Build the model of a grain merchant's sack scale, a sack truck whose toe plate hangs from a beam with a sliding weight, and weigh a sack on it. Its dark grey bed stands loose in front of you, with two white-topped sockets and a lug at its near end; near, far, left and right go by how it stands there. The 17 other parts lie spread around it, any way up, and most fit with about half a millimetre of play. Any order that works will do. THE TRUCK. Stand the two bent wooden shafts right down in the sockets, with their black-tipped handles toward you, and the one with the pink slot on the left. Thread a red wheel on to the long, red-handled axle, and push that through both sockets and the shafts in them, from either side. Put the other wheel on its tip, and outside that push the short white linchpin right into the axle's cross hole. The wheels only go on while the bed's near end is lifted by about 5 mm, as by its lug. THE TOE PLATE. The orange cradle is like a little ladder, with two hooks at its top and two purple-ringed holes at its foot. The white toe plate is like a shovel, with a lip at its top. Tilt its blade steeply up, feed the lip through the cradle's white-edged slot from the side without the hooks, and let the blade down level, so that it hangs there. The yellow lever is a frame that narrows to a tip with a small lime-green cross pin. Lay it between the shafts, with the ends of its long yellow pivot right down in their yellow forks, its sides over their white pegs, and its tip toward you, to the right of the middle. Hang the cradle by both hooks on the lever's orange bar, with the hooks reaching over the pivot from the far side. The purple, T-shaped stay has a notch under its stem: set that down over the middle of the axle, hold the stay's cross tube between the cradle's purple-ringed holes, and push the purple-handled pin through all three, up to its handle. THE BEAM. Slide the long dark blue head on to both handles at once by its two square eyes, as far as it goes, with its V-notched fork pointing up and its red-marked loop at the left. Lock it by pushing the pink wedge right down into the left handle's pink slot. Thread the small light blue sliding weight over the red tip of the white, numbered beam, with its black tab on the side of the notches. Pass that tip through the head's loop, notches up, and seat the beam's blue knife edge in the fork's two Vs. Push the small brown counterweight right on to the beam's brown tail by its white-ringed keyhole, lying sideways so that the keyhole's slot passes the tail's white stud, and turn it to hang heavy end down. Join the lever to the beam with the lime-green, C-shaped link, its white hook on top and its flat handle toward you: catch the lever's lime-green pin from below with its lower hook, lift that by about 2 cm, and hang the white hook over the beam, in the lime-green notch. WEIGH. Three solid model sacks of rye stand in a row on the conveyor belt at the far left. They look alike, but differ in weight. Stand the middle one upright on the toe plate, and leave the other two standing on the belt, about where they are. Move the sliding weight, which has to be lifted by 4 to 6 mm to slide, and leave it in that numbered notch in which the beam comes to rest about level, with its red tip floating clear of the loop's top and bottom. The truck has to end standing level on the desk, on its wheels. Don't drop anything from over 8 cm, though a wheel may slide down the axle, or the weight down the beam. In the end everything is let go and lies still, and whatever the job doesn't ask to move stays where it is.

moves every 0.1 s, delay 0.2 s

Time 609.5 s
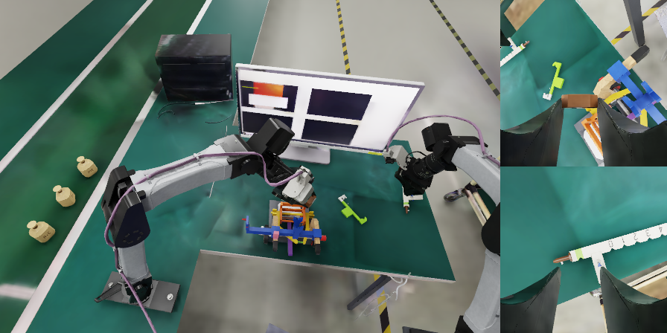C553 R635703378481597515548495588039 L538659340579549463442542430032

R517503507499486499500
R515503507499488500500
R510502508500491500500
R507501508501493501500
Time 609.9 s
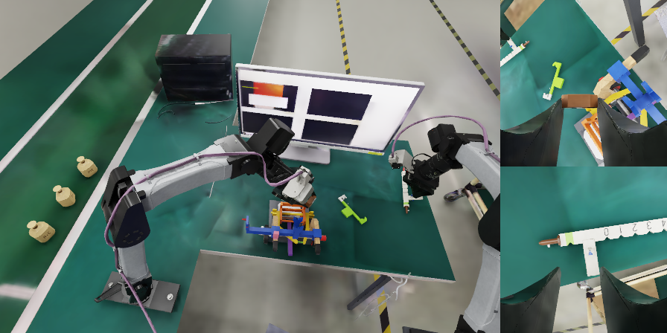C553 R641705377482598508536499593039 L538659340579549463442542430032

R506500506501494501500
R507500505500494501500
R507501505500495501500
R507502505500495501500
